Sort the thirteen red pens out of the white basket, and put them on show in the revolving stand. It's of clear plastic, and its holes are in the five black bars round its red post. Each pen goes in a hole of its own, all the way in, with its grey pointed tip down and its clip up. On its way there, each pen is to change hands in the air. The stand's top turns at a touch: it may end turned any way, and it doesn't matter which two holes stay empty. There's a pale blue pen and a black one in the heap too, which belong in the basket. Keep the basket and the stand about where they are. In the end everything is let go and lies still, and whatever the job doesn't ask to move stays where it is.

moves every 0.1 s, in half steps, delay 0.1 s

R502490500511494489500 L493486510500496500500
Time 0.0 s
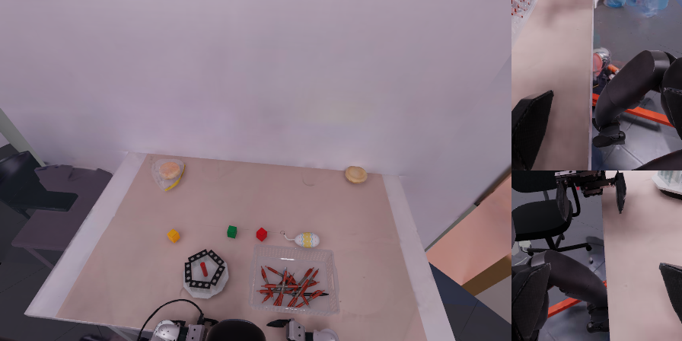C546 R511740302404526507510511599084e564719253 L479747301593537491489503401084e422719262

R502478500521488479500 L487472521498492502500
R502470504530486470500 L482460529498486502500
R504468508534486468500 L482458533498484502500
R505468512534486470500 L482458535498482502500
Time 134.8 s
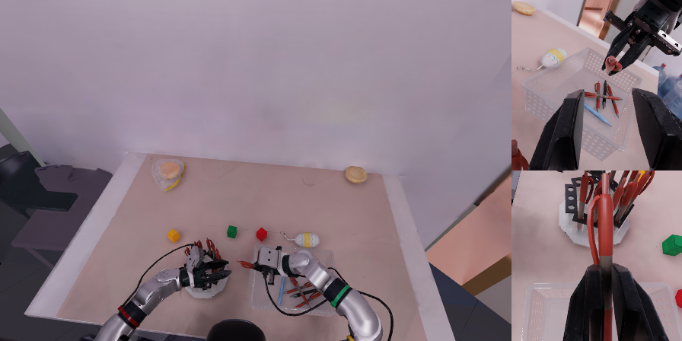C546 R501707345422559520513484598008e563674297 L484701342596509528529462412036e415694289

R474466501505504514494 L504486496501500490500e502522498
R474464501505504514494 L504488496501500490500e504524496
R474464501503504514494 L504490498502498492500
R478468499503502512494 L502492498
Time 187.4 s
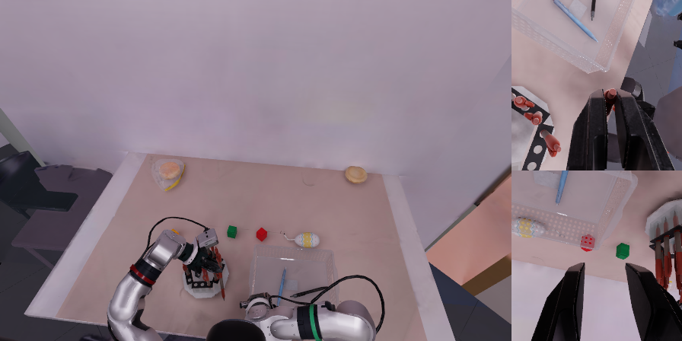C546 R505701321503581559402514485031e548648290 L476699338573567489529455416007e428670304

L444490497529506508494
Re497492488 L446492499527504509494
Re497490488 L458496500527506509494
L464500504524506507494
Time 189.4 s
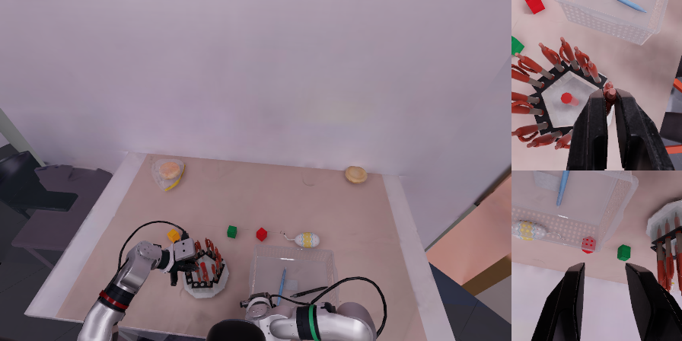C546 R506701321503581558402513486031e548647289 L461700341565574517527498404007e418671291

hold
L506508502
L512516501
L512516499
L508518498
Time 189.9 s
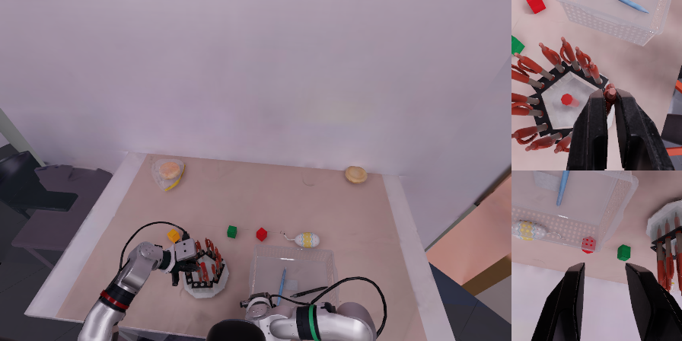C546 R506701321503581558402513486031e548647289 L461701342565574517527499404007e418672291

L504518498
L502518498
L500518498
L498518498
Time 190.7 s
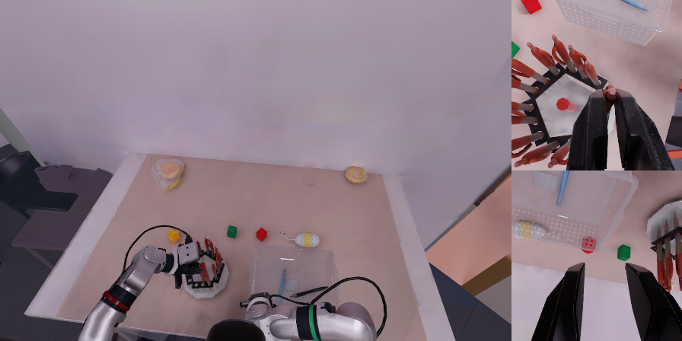C546 R506701321503581558402513486031e548647289 L463705342566573517526500403007e418673291

L494516498
L492516498496498502494
L492516498496498504494
L492516498494496504494
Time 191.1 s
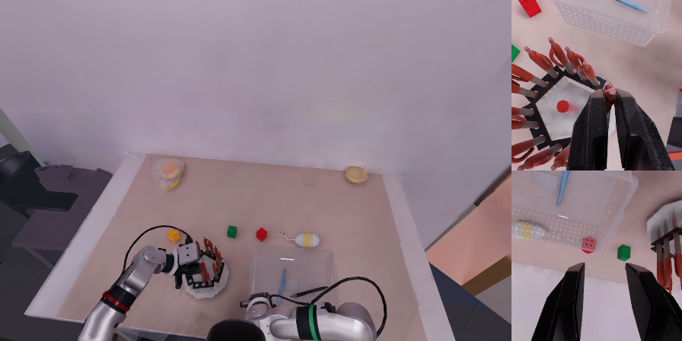C546 R506701321503581558402513486031e548647289 L463705342567572517525500403007e418673290

L492516498494496504494
L494514498494496502494
L494514498494498502494
L494514498494498502494
L494514498496498504494
L494514498496498504494
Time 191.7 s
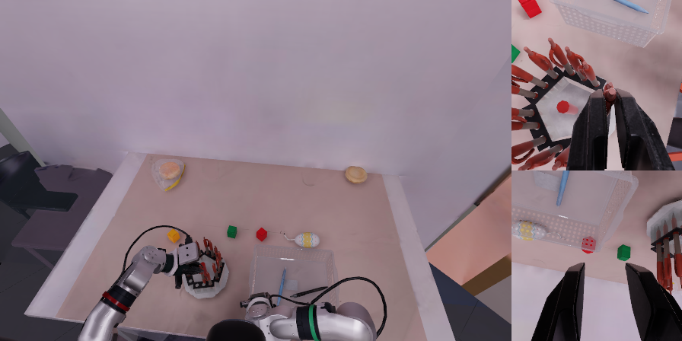C546 R506701321503581558402513486031e548647289 L463705342567572517525500403007e418673290

L494514498496498504494
L494514498496498504494
L494512498496498504494
L494514498496498504494
L494514498496498504494
L494482498496498504494
L492452498496496504494
L496456498
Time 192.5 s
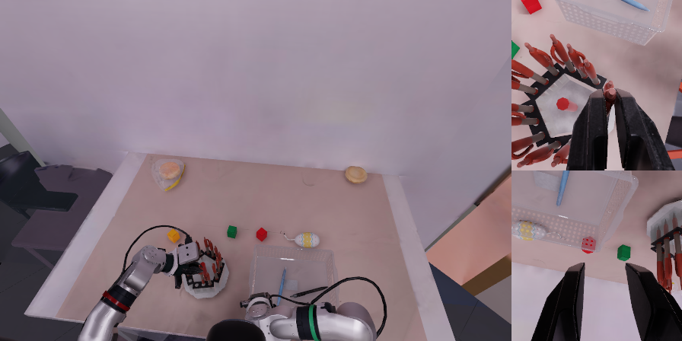C546 R506701321503581558402513486031e548647289 L462704341566574517526498404007e418673291

L500472502
L502488502
L504488502
L504490502
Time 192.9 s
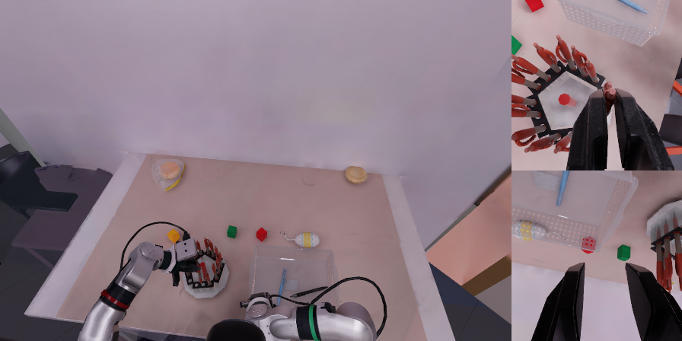C546 R506701321503581558402513486031e548647289 L462701341565574517528497404007e418671291

L504490502
L504490502
L502492500
L500496500
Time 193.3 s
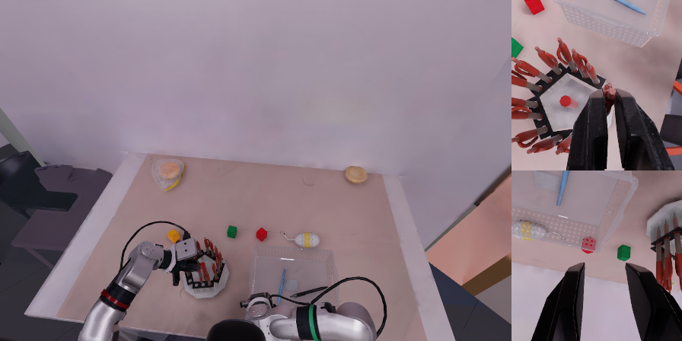C546 R506701321503581558402513486031e548647289 L462700341565574517527498404007e418671291

hold
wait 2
L502508500
L506518500
L506526500
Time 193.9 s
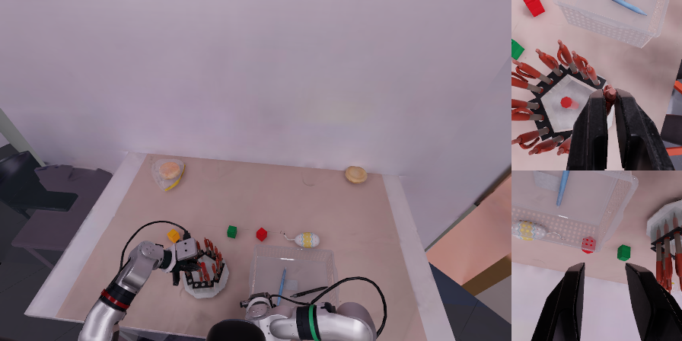C546 R506701321503581558402513486031e548647289 L462700342565574517527499404007e418671291

L506526498
L502522498
L502520496
L500520496
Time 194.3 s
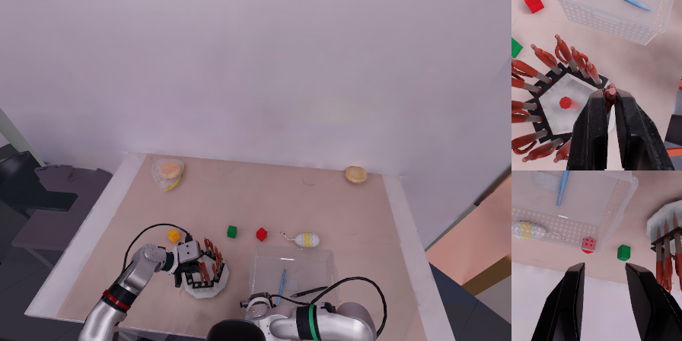C546 R506701321503581558402513486031e548647289 L462704342565574518527500404007e418672291

L502518496
L500516498
L500516498
L500512498
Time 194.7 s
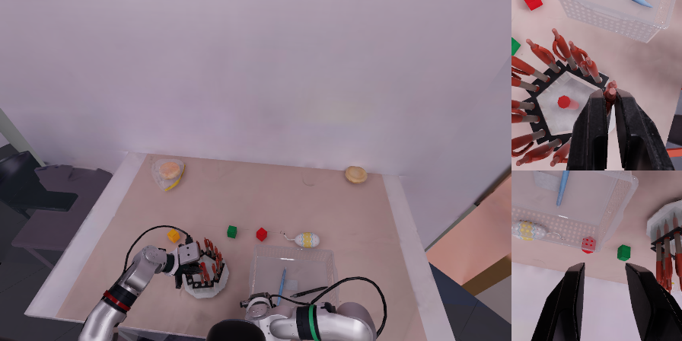C546 R506701321503581558402513486031e548647289 L462706342565574518527500404007e418673291

L500508498
L500504496
L500504496
L500506496
L502506496
L500504498
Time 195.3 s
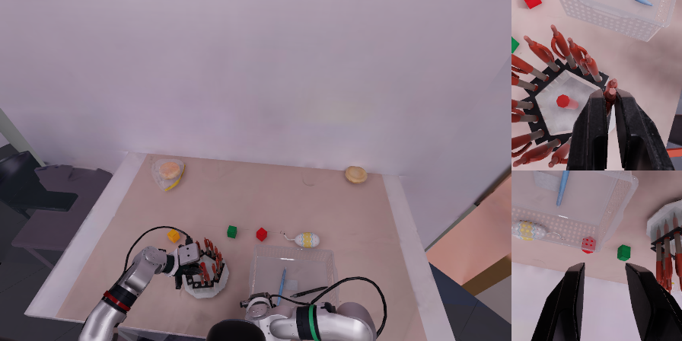C546 R506701321503581558402513486031e548647289 L462707342565574517527499404007e418673291

hold
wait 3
L496520500500500494494
L494542498501500490494
L496544498502502492494
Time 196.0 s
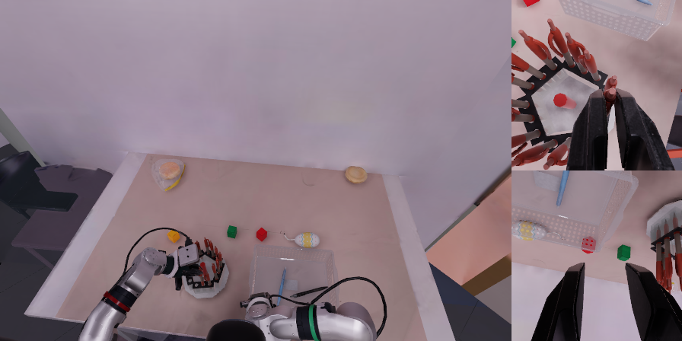C546 R506701321503581558402513486031e548647289 L462710342566573517527498404007e417674290

L502534498
L506518500502502498514
L506508500502502500511
L506502500500502500507
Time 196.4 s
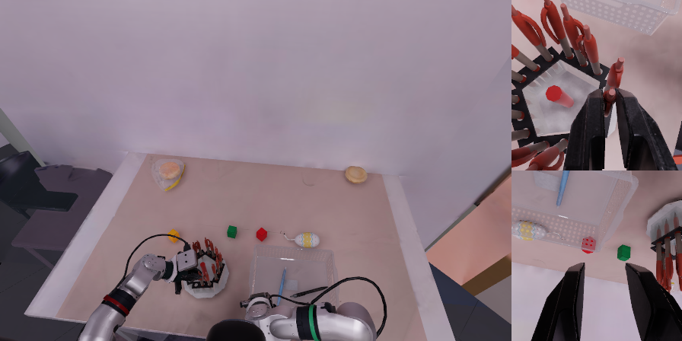C546 R506701321503581558402513486031e548647289 L461715341568571518527498404013e417676289

L504502498
hold
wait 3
L480468493
L457438488
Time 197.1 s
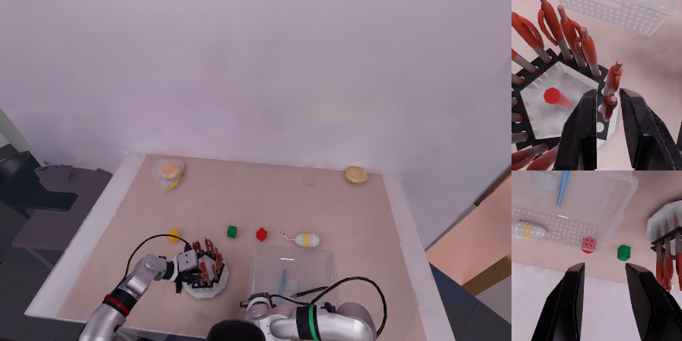C546 R506701321503581558402513486031e548647289 L461715341568571517526497404017e416675289

L451428479502500500517
L456436470502498500517
L464442464502500500510
L470444462
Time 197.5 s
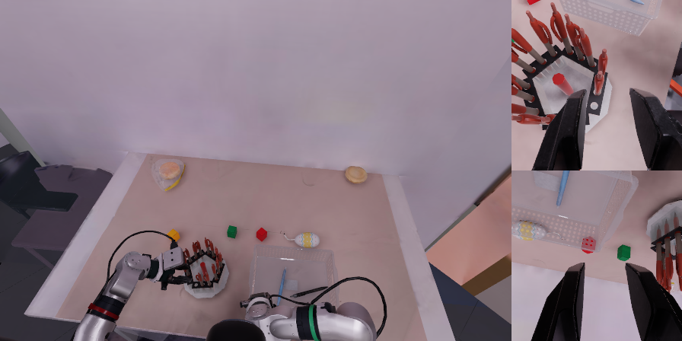C546 R506701321503581558402513486031e548647289 L454704337569570517527498404033e415672284

L481464475
L491486488
hold
hold
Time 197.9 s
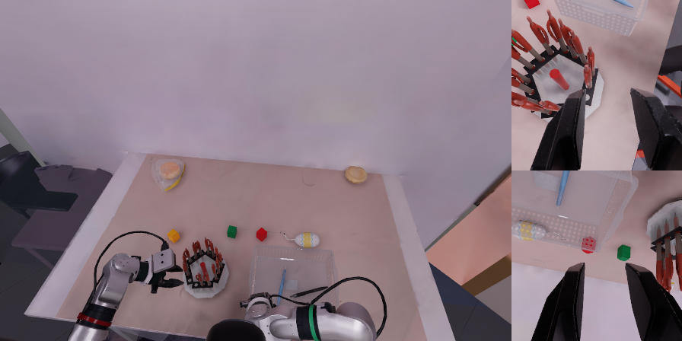C546 R506701321503581558402513486031e548647289 L451698333569570517526498403033e415671280

L496498500
L496498500
hold
hold
hold
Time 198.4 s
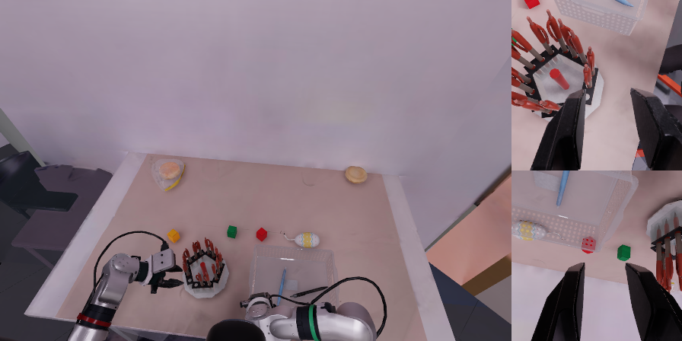C546 R506701321503581558402513486031e548647289 L451698333569570517526498403033e415671279

hold
hold
hold
hold
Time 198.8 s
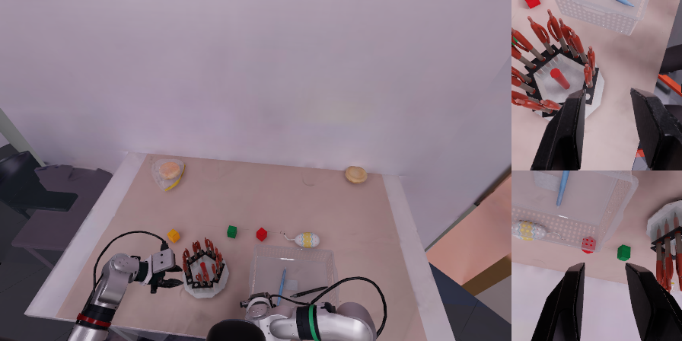C546 R506701321503581558402513486031e548647289 L450698333569570518526498403033e415671279

hold
hold
hold
hold
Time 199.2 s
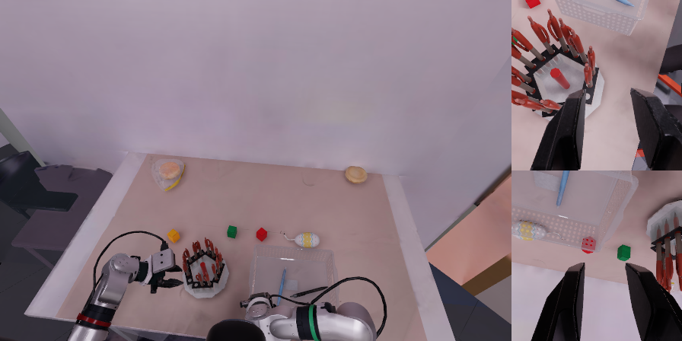C546 R506701321503581558402513486031e548647289 L450698333569570517526498404033e415671279

hold
hold
hold
hold
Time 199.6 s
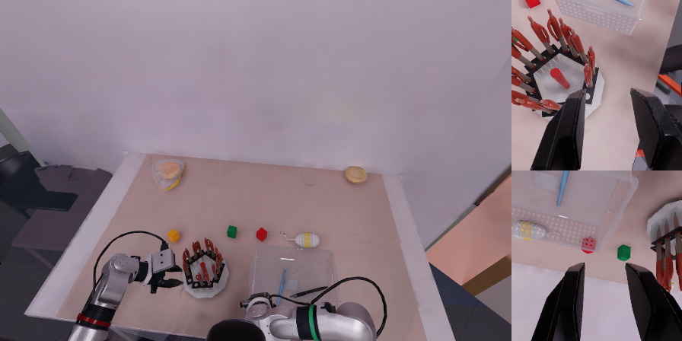C546 R506701321503581558402513486031e548647289 L450698333569570517526498404033e415671279

done
